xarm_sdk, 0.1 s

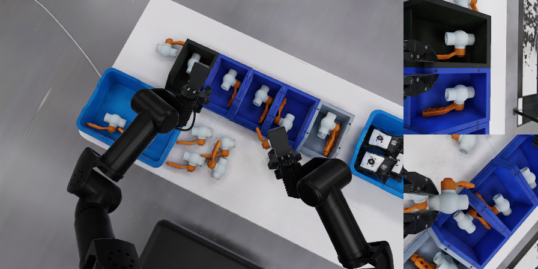R 499 -6 102, 40 16 -90, 69 -71 18, 29. L 587 308 67, 57 1 -82, 2 -100 0, 23. Camera 210 125 1410, 17 8 -98, 45 -89 0
right.set_servo_cartesian([499.3, -6.3, 101.9, 168.8, -23.3, 48.7])
right.set_gripper_position(227)
left.set_servo_cartesian([586.7, 307.6, 66.8, -179.8, -35.0, 0.8])
left.set_gripper_position(178)

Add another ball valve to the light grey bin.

right.set_servo_cartesian([502.4, -12.5, 109.2, 169.8, -25.8, 38.9])
right.set_gripper_position(0)
left.set_servo_cartesian([585.0, 306.7, 64.8, -179.9, -34.7, 0.7])
left.set_gripper_position(0)
